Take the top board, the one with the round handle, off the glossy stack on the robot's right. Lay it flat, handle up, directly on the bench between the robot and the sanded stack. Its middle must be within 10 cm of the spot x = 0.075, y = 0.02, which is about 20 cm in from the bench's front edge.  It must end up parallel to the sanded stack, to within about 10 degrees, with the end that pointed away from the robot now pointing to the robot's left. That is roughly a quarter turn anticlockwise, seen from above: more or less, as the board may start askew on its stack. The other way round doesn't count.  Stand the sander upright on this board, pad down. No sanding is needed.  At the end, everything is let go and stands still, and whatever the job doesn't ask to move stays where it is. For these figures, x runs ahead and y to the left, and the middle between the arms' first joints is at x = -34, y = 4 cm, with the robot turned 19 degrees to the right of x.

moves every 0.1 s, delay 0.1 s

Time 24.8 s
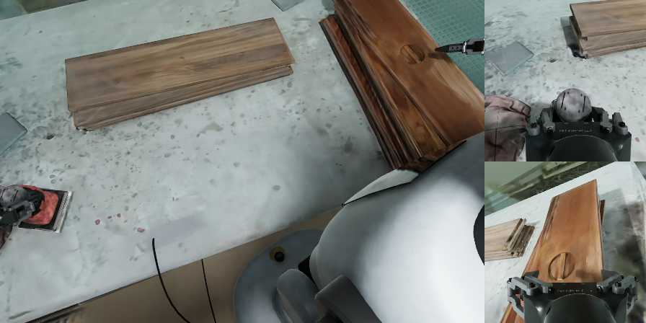C567 R636669405434558547575548546103e684583292 L375673304494576564600501509063e427569193

R514498494496502505500
R515499494496502505500
R514500494496502504500e501491506
R513501495497501503500e501489507
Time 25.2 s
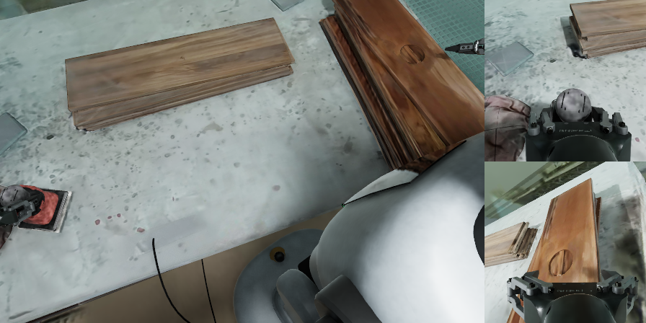C567 R641667403430555545571557541103e684582292 L375673304494576564600501509063e427569193

R511501495497500503500
R507501497
R505504500497502503500
R504506501495502505500
